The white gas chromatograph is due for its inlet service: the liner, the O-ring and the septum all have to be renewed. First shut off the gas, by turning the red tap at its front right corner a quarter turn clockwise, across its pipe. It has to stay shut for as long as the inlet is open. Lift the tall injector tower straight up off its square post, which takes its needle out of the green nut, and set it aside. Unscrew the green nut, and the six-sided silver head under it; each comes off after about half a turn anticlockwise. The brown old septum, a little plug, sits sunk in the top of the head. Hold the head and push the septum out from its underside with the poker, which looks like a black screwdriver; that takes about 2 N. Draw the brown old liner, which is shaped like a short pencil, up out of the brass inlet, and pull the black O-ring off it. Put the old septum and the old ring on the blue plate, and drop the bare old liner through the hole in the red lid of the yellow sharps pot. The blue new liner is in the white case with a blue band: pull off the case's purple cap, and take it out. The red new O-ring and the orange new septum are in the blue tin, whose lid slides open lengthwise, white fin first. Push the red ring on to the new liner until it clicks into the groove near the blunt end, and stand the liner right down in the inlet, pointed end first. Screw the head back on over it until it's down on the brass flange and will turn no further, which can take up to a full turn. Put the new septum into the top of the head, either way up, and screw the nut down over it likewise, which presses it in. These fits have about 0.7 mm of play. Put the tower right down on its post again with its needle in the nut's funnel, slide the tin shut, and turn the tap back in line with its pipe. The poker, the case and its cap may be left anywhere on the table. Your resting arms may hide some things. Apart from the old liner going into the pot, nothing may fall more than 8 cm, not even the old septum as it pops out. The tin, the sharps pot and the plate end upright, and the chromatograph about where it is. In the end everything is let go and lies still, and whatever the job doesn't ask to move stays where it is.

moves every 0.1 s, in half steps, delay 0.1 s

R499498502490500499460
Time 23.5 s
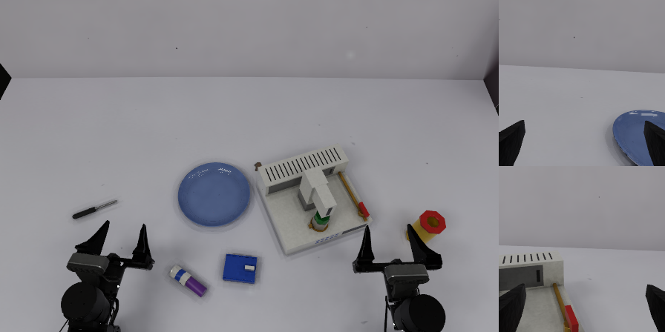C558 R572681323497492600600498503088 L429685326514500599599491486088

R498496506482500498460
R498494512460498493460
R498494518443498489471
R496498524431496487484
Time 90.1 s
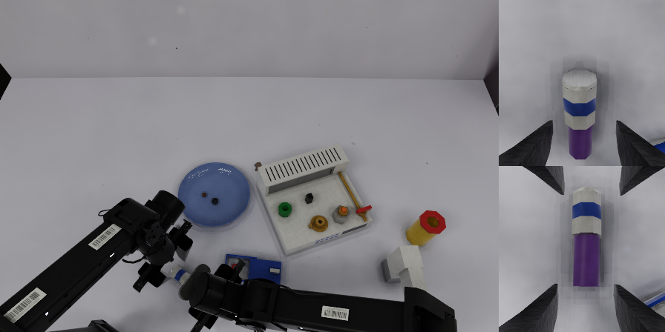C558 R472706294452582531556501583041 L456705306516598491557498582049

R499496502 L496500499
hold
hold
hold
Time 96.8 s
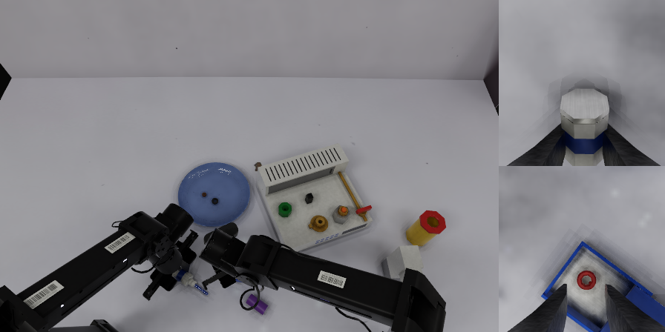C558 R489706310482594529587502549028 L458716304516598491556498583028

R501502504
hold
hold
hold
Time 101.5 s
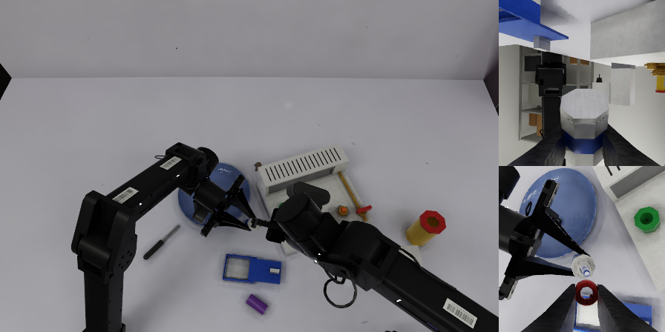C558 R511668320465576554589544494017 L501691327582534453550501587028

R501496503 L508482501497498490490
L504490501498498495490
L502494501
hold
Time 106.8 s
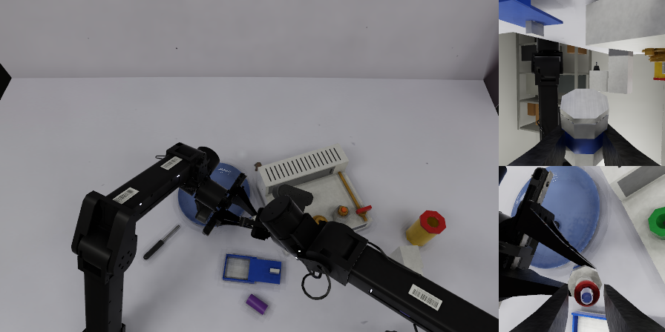C558 R505680326466576555589545494027 L502689328584529453549500587028

hold
hold
R501494498497498501500
R503490497496498501500
R506486496494496500500
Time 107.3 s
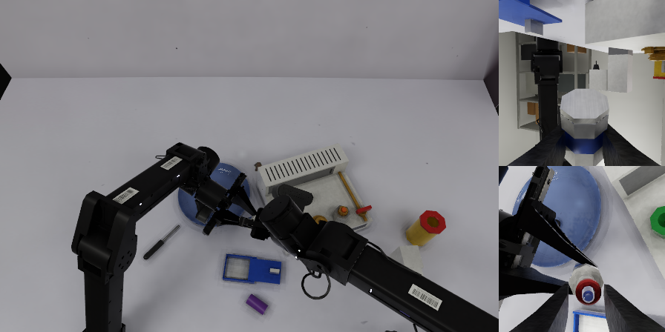C558 R505679325465576554589546494027 L502689328584528453549500587028

R510486497492496499500
R508494496494498498473
R505500498497498497473
R503502497499498497487
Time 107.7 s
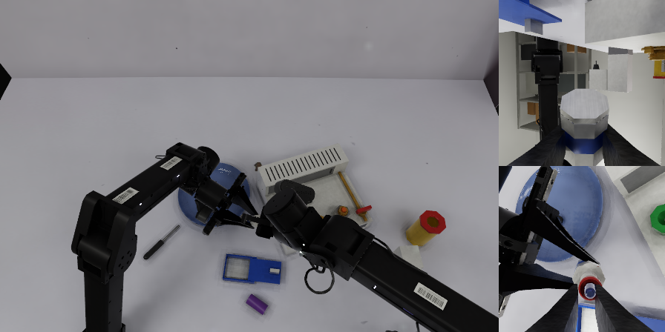C558 R506677325463578551589546494010 L502689328584528453549499587028

R503500499500498500494
R503500499500498500494
R501500498498500499494
hold
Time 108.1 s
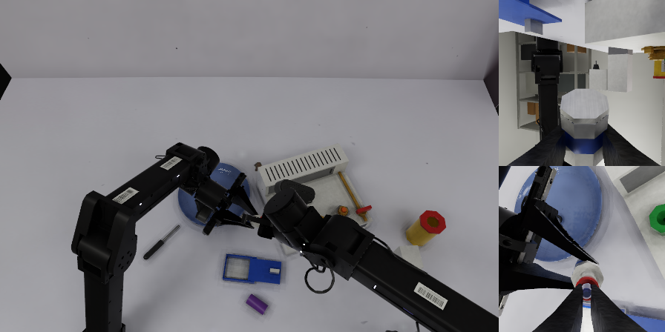C558 R506677325463578551589546494007 L502689328584528453549499587028

hold
hold
hold
R501502498500500500519
R500500500500500500519
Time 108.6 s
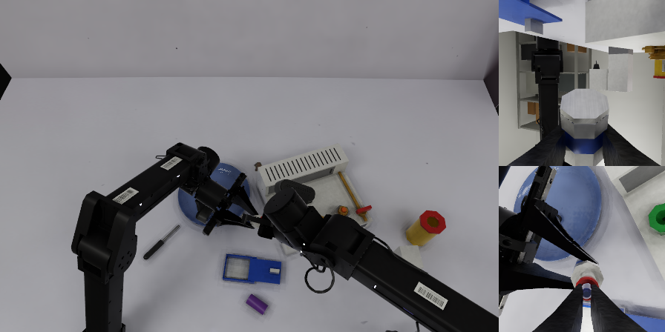C558 R506677325464578551589545494009 L502689327584528453549499587028

R500500500500500500513
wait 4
R499502502
R499504504
R496510505
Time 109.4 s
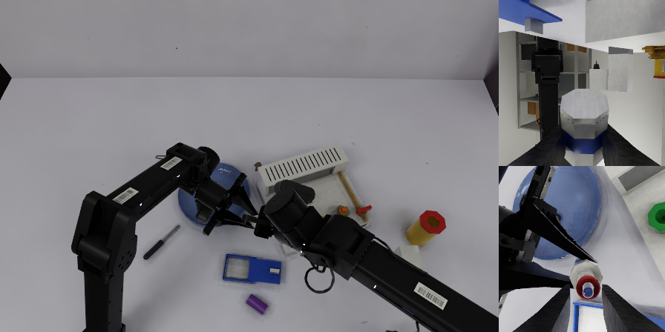C558 R506677325464578550589545494024 L502689327584528453549499587028

R496514507
R496512505500500500485
R499506504500500500485
R499502502500500500492
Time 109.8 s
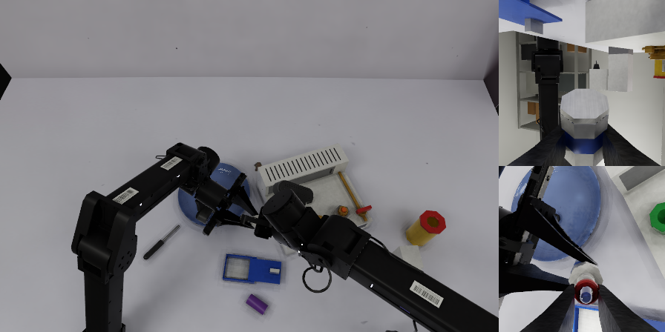C558 R505679325464578551589545494017 L502689327584528453549499587028

R499502502500500500493
R499502502500500500493
R499502502500500500493
R499506502
R497508503
R497506501
hold
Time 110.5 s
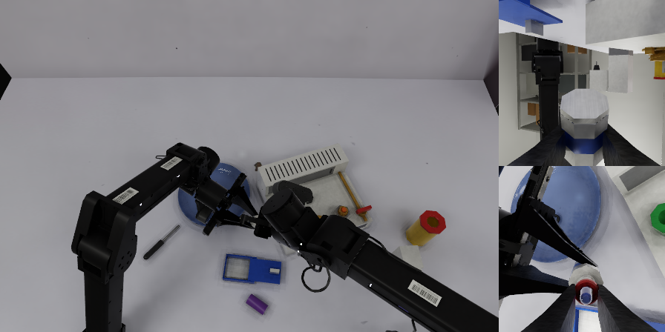C558 R505680326464578551589545494017 L502689327584529453549499587028

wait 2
R497502501
R497504501
R497504501
hold
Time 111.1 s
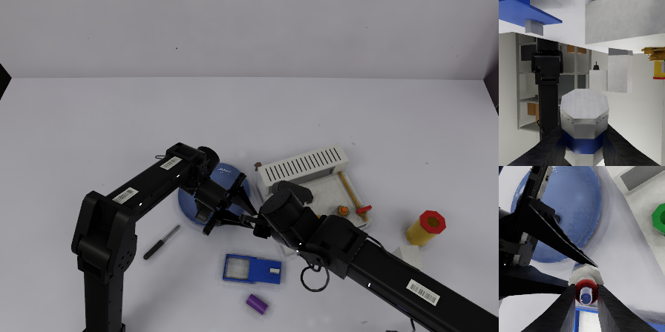C558 R505680326463578551589546494017 L502689328584529454549499587028

R500504500500500500514
R500504500500500500510
R500502500501500498505
hold
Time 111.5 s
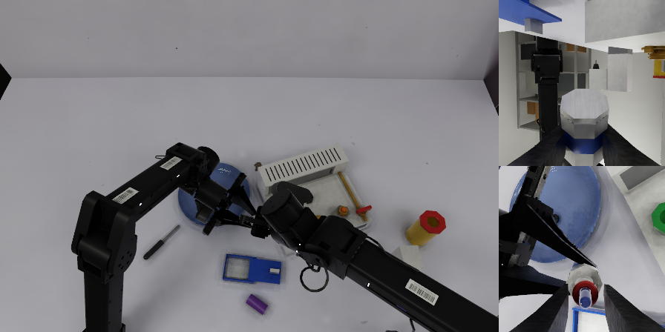C558 R505681326464578551589545494026 L502689328584528453549499587028

hold
hold
R504492499
R506486500
R509484499
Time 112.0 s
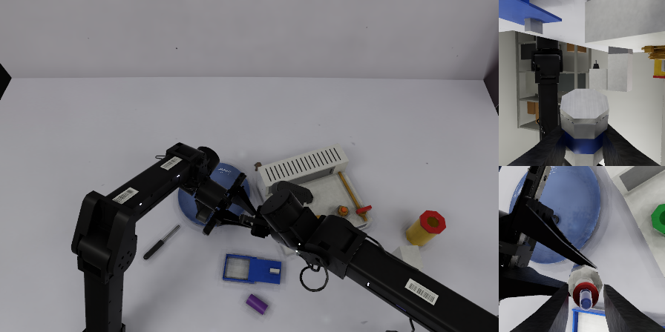C558 R505680326464578551589545494026 L502689328584528453549499587028

R510482497
R508488496
R505494498
R503500499500500500474
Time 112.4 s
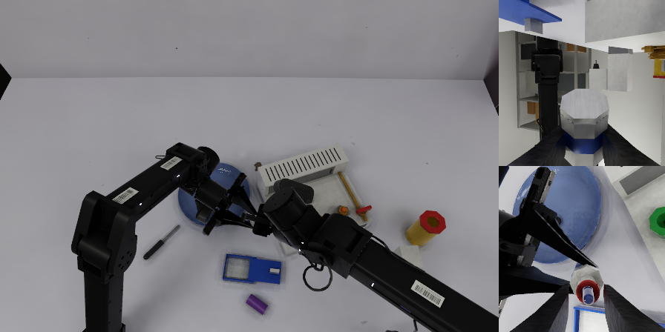C558 R506678326464578551589545494026 L502689328584528453549499587028

R503498499500500500474
R502498501500500500488
R503498499500500500494
R503498499500500500494
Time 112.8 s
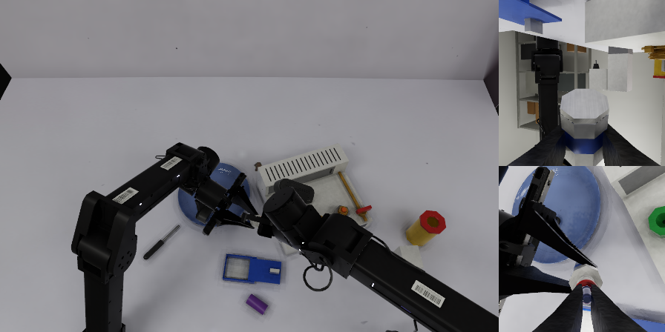C558 R506678326464578551589545494007 L502689328584528453549499587028

R500500500500500500494
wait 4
R505492498
R508484494
R513472492
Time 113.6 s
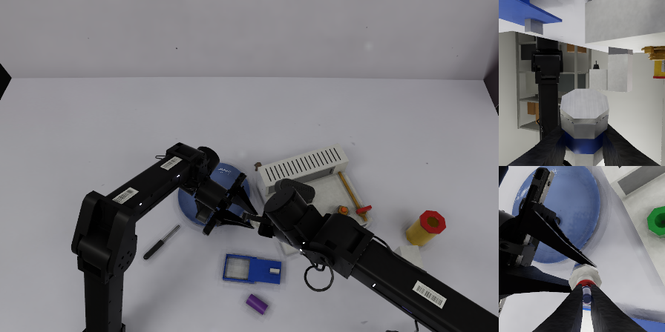C558 R506677326464578551589545494007 L502689328584528453549499587028

R518466489
R521462488
R522460486
R524456485
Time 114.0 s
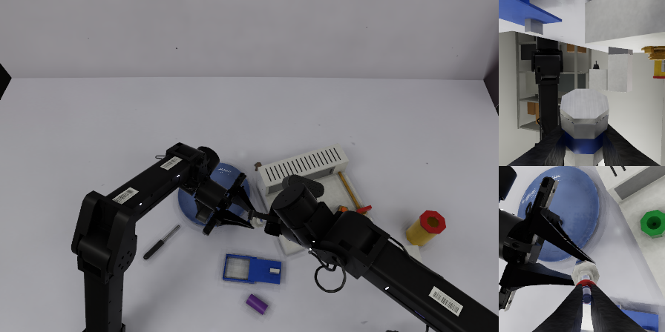C558 R509670324464578551589545494007 L502689328584528453549499587028

R527454484
R539470492492504493494
R550488502486510487494
R578534525474524470494
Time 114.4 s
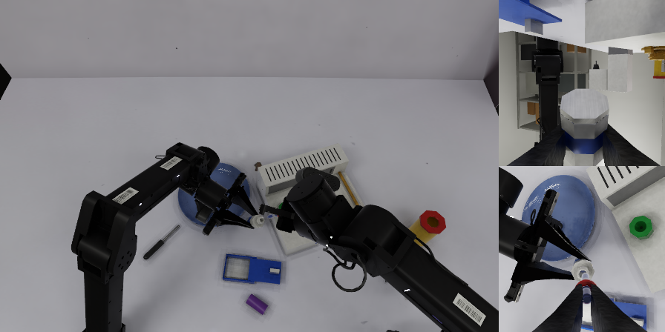C558 R515662323466579551589544491007 L502689328584528453549499587028

R598570542464534458494
R610586550458538450494 L501506466511512512490
R612582549458540450494 L503512436519522524490
R575562528474526466494 L496526399532536536490
